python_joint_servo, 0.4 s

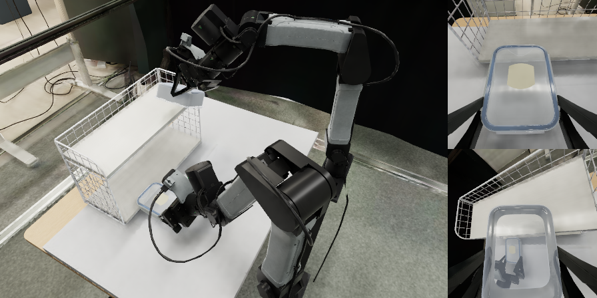R joints 20 95 97 -48 -7 36, 419 -55 288, 60 35 -72, -5 -88 -48, 82. L joints -22 91 26 26 -16 -13, 354 137 49, 79 -2 -61, -3 -100 0, 91. Camera -19 528 774, 34 -63 -70, -88 -48 0
right.servo_j([0.352, 1.656, 1.687, -0.835, -0.128, 0.622])
right.gripper.move(0.082)
left.servo_j([-0.379, 1.586, 0.446, 0.451, -0.280, -0.224])
left.gripper.move(0.091)

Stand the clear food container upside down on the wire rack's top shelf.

right.servo_j([0.448, 2.020, 2.241, -1.165, 0.288, 0.398])
right.gripper.move(0.072)
left.servo_j([-0.310, 1.884, 0.699, 0.577, -0.224, -0.139])
left.gripper.move(0.081)
